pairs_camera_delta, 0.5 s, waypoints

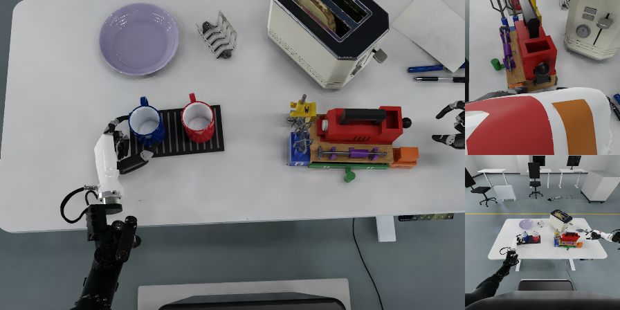R 428 -60 991, -77 -6 63, 28 -92 25, 38, tips -51 103 197, -57 161 213, -55 106 159, -75 108 152, -96 111 146. L -205 -55 1062, 70 -70 9, -71 -68 20, 78, tips 32 88 188, 35 195 196, 42 129 142, 58 138 132, 77 146 123. Camera 1075, 0 -26 -97

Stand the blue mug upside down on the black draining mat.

R: position x=+10 y=+11 z=-22 rotation rx=+0.0 ry=-0.1 rz=+0.0 grip=+22 thumb thumb_x=-1 thumb_y=-6 thumb_z=+1 index index_x=+0 index_y=+6 index_z=+0 | L: position x=+10 y=-9 z=+1 rotation rx=+0.0 ry=+0.0 rz=+0.2 grip=+5 thumb thumb_x=+0 thumb_y=+1 thumb_z=+0 index index_x=+0 index_y=-1 index_z=+0 ring ring_x=+0 ring_y=+0 ring_z=+0
